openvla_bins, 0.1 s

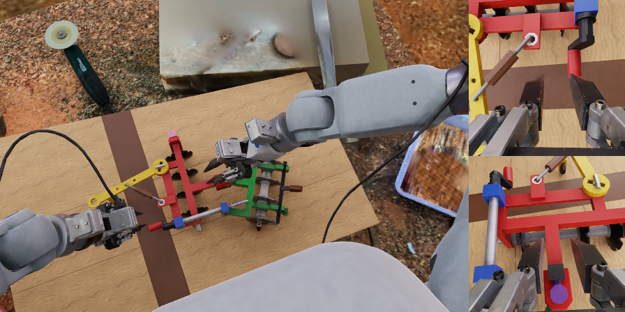R -58 46 993, -69 40 61, -25 -91 32, 28. L -209 143 969, 44 1 90, 31 94 -16, 24. Camera 1213, 0 -32 -95

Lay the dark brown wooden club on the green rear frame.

139 112 117 127 135 141 71 113 118 129 127 132 119 82
